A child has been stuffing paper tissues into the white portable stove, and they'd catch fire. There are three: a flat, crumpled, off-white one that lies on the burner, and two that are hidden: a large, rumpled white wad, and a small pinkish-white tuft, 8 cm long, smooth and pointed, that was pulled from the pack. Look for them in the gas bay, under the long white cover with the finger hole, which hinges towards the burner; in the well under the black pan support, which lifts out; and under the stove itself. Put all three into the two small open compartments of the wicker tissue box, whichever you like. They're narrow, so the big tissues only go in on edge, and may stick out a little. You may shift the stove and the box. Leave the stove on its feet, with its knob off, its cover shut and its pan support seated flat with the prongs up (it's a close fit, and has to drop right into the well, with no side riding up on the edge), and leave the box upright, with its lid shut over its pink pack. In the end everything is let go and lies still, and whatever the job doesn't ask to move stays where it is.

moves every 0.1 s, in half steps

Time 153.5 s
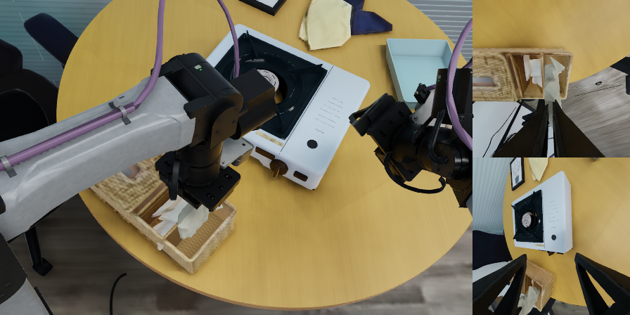C560 R557637340477574563569558457070 L491646313496600495581500441005

L499532497491500504500
L499530497491500504500
L499530497490498502500
L499530497490498502500
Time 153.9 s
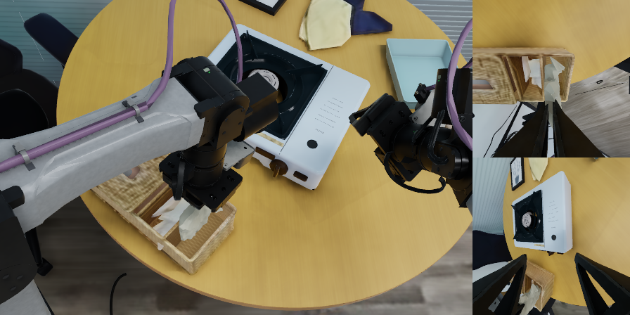C560 R557637340477574563569558457070 L491648313494600493580500440005

L498530495492498503500
L499530493492498503500
L499530493492498503500
L501530494492498503500
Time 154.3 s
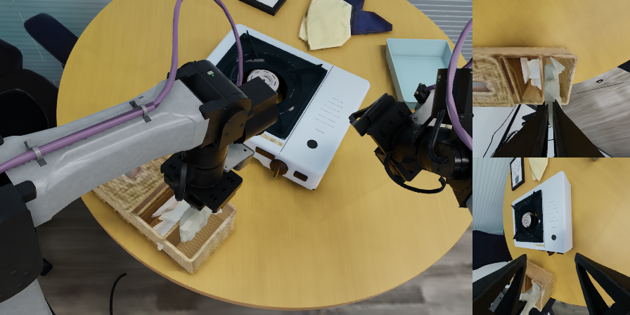C560 R557637340477574563569558457070 L491651313493599492580501441005

L501532494492498503500
L499532493492498503500
L499530493493498501500
L499530493493498501500
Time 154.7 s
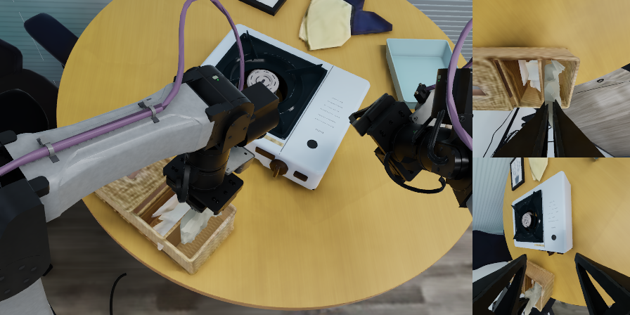C560 R557637340477574563569558457070 L491654314492599491580501441005

L501530494491498500500
L501530494490498502500
L499532493490498502500
L498532495492498503500
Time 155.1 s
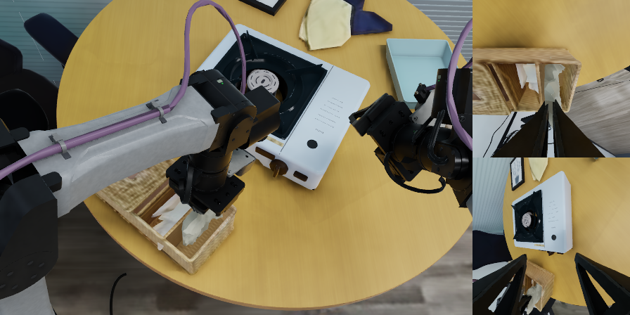C560 R557637340477574563569558457070 L492656314491599489580501441005

L497530494492498503500
L497530494492498503500
L497532494492498503500
L497530494492498503500
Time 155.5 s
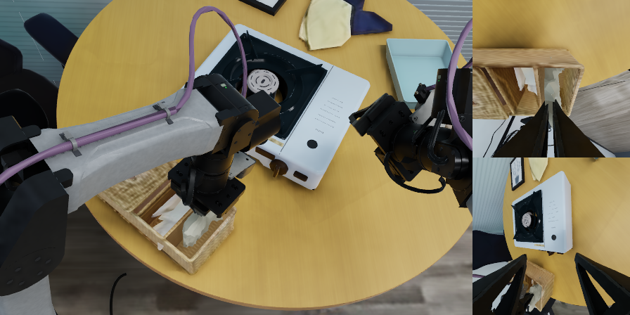C560 R557637340477574563569558457070 L492659314490599488580501441005

L497524494493498501500
L495518493493498501500
L495516493493498501500
L494514490493498501500
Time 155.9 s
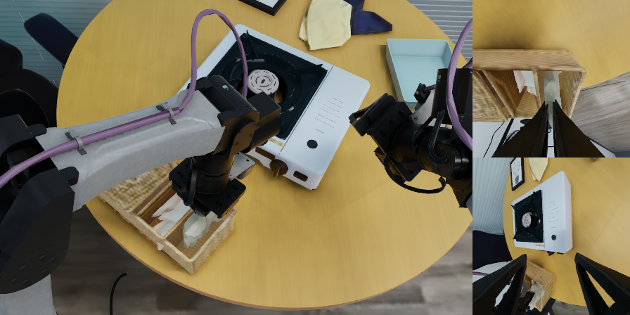C560 R557637340477574563569558457070 L492660314490599488580501441005

L496514491493498501500
L495512493495498502500
L497508496
L499504497
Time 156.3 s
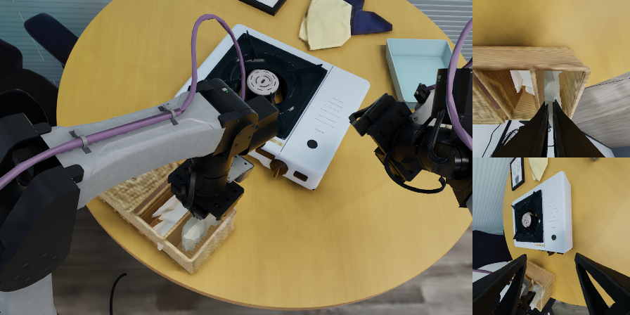C560 R557637340477574563569558457070 L492662313489598485581500441005

hold
hold
hold
hold
L498500499500500500524
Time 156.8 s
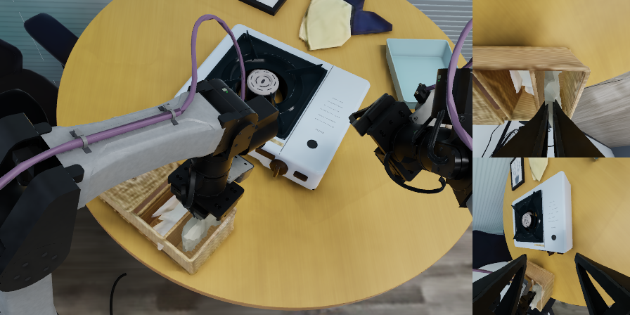C560 R557637340477574563569558457070 L492662313489598485581500441009

L498500499500500500524
L500500500500500500516
hold
hold
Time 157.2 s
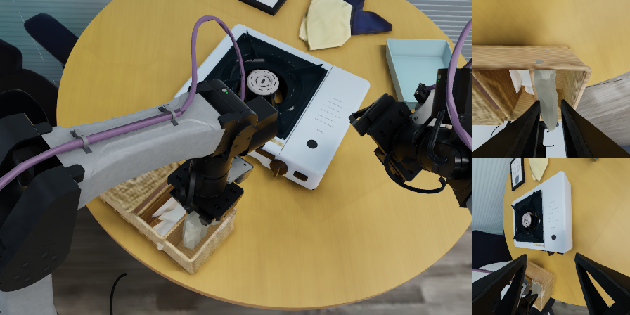C560 R557637340477574563569558457070 L492662313489598485581500441028

hold
L500464500
L500430500502500496500
L497396496513500489514
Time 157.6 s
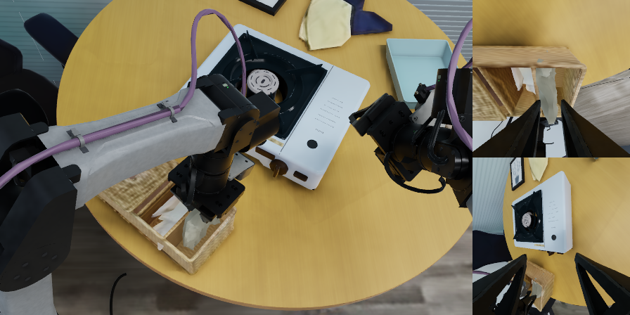C560 R557637340477574563569558457070 L492658314490598486581499441031

L489380490522500480514
L479378480532500474522
L479384480539498469515
L478400482541498469523
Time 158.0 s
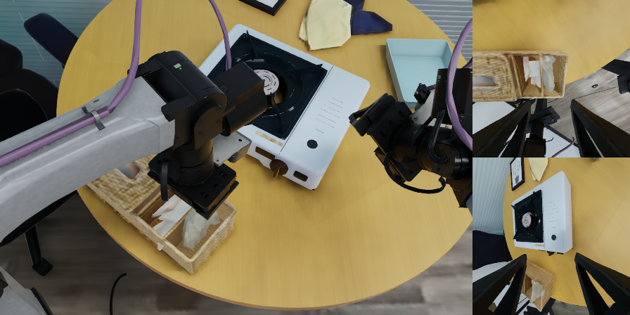C560 R557637340477574563569558457070 L490640311506600500581495441059

L482416486541498469515
L492444498531498480508
L501468507521496486500
L508488511512496495500
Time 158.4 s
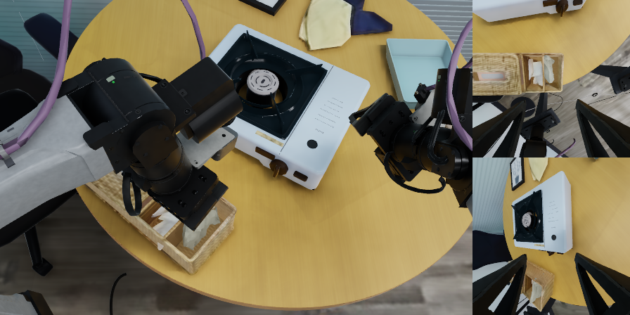C560 R557637340477574563569558457070 L488632309515598512580495440070

L508496511509498496500
L507494508508498497500
L505494507508498497500
L503494506508498497500
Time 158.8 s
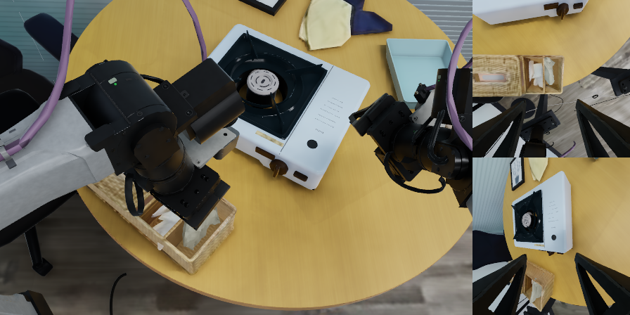C560 R557637340477574563569558457070 L488632309516598514581495441070

L502494505
L501494503
L500494500
L498494499
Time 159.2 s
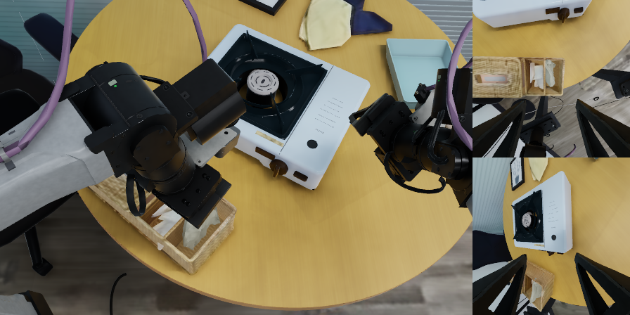C560 R557637340477574563569558457070 L489632310516597516581496441070

hold
hold
hold
hold
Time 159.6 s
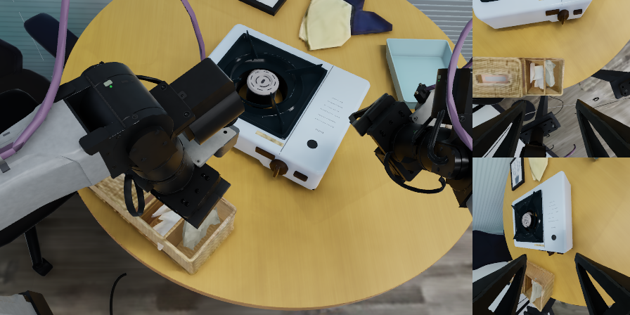C560 R557637340477574563569558457070 L488632310517597517581496441070

hold
hold
hold
hold
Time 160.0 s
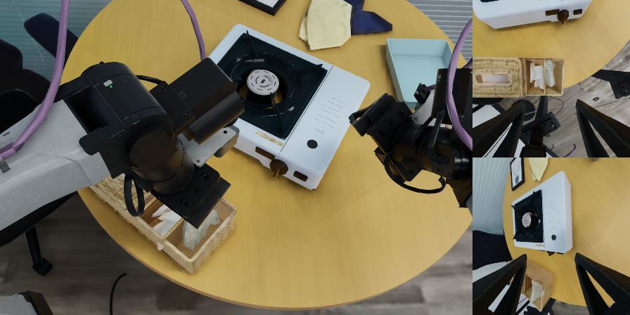C560 R557637340477574563569558457070 L488632310517597517581496441070

hold
hold
hold
hold
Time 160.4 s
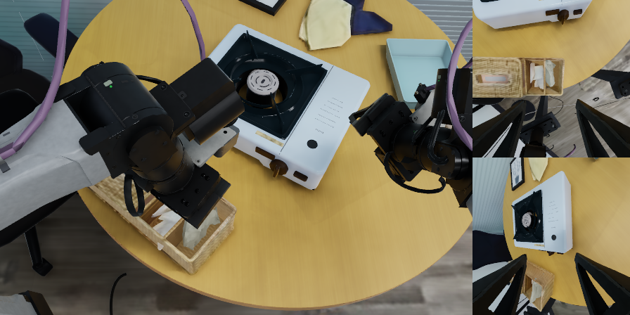C560 R557637340477574563569558457070 L488632310517597517581496441070

hold
hold
hold
hold
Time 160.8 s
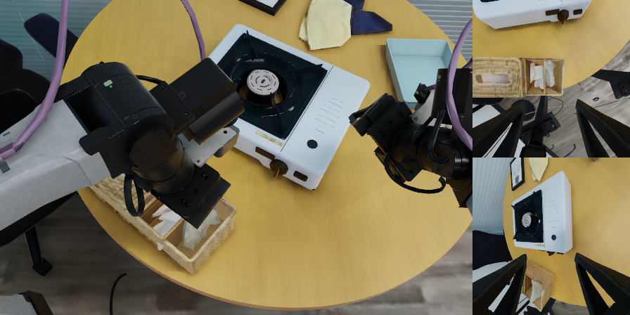C560 R557637340477574563569558457070 L488632310517597517581496441070

done
